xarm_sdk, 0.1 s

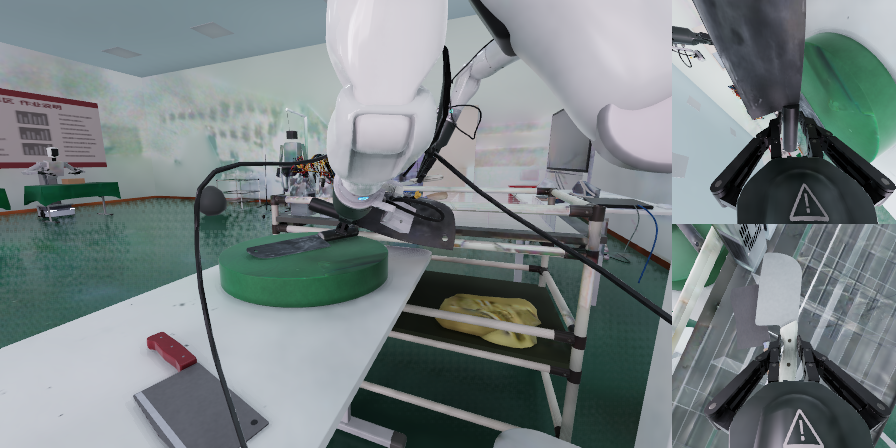R 362 -517 240, 37 21 -91, 57 -82 4, 27. L 278 134 195, 57 -75 -34, 10 47 -87, 31. Camera -98 709 306, 57 -80 -19, -82 -58 -2
right.set_servo_cartesian([362.3, -517.2, 240.3, 177.3, -24.7, 35.9])
right.set_gripper_position(228)
left.set_servo_cartesian([278.4, 134.5, 195.4, -111.3, 20.2, -150.4])
left.set_gripper_position(261)

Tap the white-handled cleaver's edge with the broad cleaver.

right.set_servo_cartesian([399.1, -509.9, 231.2, 177.6, -27.3, 32.8])
right.set_gripper_position(0)
left.set_servo_cartesian([278.5, 134.5, 195.5, -111.4, 20.2, -150.5])
left.set_gripper_position(0)
